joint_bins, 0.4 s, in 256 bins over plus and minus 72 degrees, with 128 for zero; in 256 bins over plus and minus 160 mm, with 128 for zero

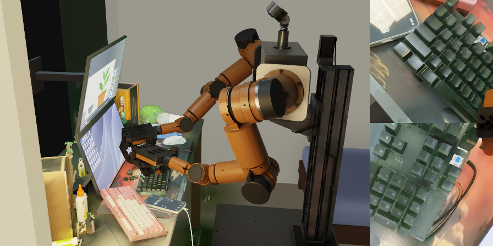R joints 155 -104 -65 9 0 -35 -28, 571 27 25, -1 15 -99, -98 17 4, 32, tips -97 -78 145, -91 -109 150, -68 -126 145, -37 -90 42, -19 -109 34. L joints -75 -111 -91 89 -137 -25 -18, 461 147 33, 11 -17 -98, 99 5 10, 16, tips -96 83 140, -83 95 136, -59 109 132, -37 91 43, -18 109 35. Camera 83 1768 873, 13 -93 -34, -99 -14 0

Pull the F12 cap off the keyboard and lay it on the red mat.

110 119 137 76 94 165 151 53 128 128 128 128 128 128 128 128 128 128 128 128 128 128 128 128 128 128 128 128 128 128 26 128 128 128 128 128 128 128 128 128 128 128 128 128 128 128
